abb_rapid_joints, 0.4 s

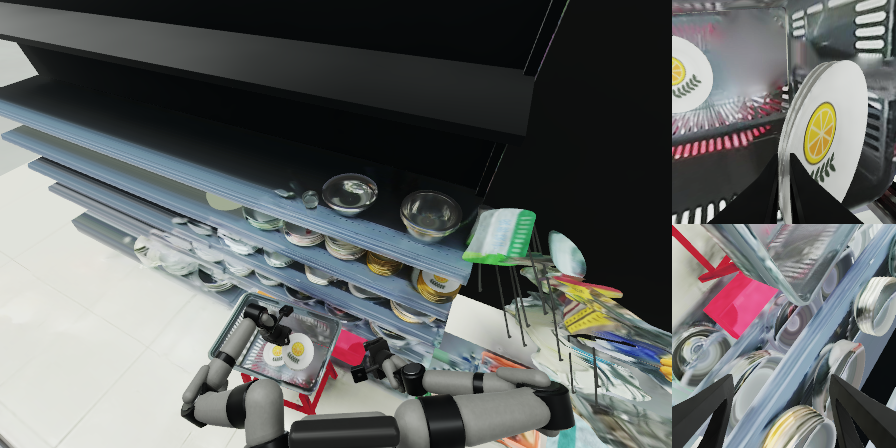R joints -72 78 -110 -143 -18 30 -6, 292 -97 -35, 55 38 -75, 71 27 65, 60. L joints -20 49 -24 -108 55 81 -12, 398 203 -167, -2 -33 -94, -43 -85 30, 6. Camera -98 -1 996, 69 -1 -72, -4 -100 -3
T_ROB_R: MoveAbsJ [-72.5,77.8,-109.9,-142.6,-18.2,30.0,-6.3], vmax, fine, tool0;
T_ROB_R: g_MoveTo 60.5;
T_ROB_L: MoveAbsJ [-19.7,49.2,-24.4,-107.6,55.0,80.8,-12.4], vmax, fine, tool0;
T_ROB_L: g_MoveTo 6.4;

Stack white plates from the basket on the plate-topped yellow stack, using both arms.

T_ROB_R: MoveAbsJ [-70.6,73.2,-116.6,-137.7,-30.5,26.9,12.7], vmax, fine, tool0;
T_ROB_R: g_MoveTo 61.1;
T_ROB_L: MoveAbsJ [-44.5,49.8,-41.7,-104.7,48.3,82.0,-38.8], vmax, fine, tool0;
T_ROB_L: g_MoveTo 0.0;
